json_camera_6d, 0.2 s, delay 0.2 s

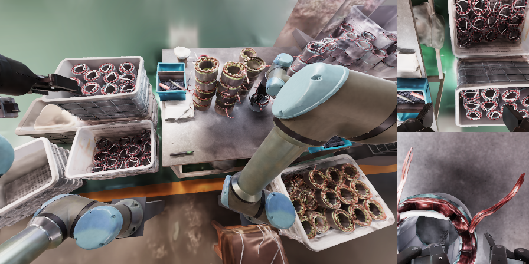R 378 -198 887, -5 43 90, -83 48 -27, 48. L -405 -123 400, -10 -6 99, -99 7 -9, 88. Camera 1496, 5 -43 -90
{"right": {"position": [0.378, -0.198, 0.887], "rotation": [0.549, 0.767, -0.332, -0.834, 0.479, -0.274], "gripper": 0.048}, "left": {"position": [-0.405, -0.123, 0.400], "rotation": [0.061, 0.996, 0.069, -0.993, 0.067, -0.092], "gripper": 0.088}}

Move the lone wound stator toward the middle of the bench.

{"right": {"position": [0.377, -0.187, 0.908], "rotation": [0.550, 0.766, -0.332, -0.833, 0.480, -0.275], "gripper": 0.048}, "left": {"position": [-0.405, -0.123, 0.400], "rotation": [0.061, 0.996, 0.069, -0.993, 0.067, -0.092], "gripper": 0.088}}
